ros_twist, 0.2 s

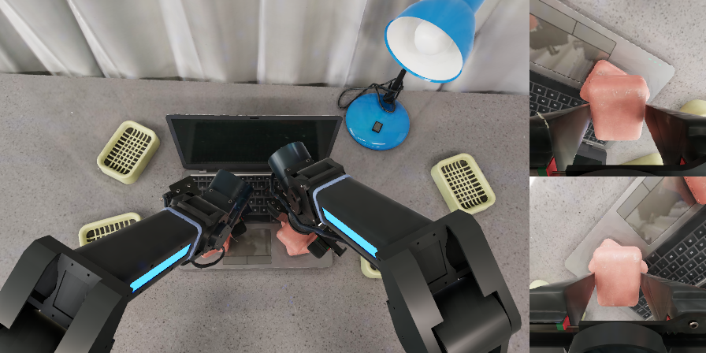R 338 -86 70, -1 1 -100, 72 69 0, 55. L 332 87 68, 19 11 -97, -47 88 1, 55. Camera 152 -3 844, 36 -2 -93, -2 -100 2

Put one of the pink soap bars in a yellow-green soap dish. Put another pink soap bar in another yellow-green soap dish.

right_twist: {linear: {x: -0.012, y: -0.099, z: 0.144}, angular: {x: -0.01, y: -0.01, z: 0.45}}
right_gripper: {position: 0.015}
left_twist: {linear: {x: 0.041, y: 0.051, z: 0.156}, angular: {x: 0.03, y: -0.01, z: -0.32}}
left_gripper: {position: 0.015}
